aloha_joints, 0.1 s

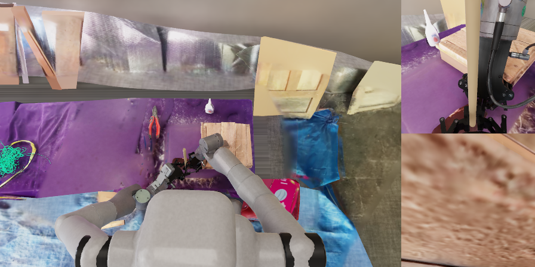R joints 27 -4 -44 -45 131 2 -66, 338 33 10, -15 33 -93, -90 -44 -1, 0. L joints -14 36 82 -67 -40 -31 7, 334 62 41, 64 -67 -38, -71 -70 3, 10. Camera 51 -15 1337, 32 0 -95, -1 -100 -1
[-0.252, 0.627, 1.428, -1.169, -0.696, -0.532, 0.114, 0.15, 0.475, -0.071, -0.767, -0.780, 2.278, 0.043, -1.146, 0.00]

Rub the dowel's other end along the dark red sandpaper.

[-0.250, 0.664, 1.388, -1.141, -0.716, -0.551, 0.056, 0.00, 0.471, -0.069, -0.768, -0.779, 2.277, 0.039, -1.148, 0.00]
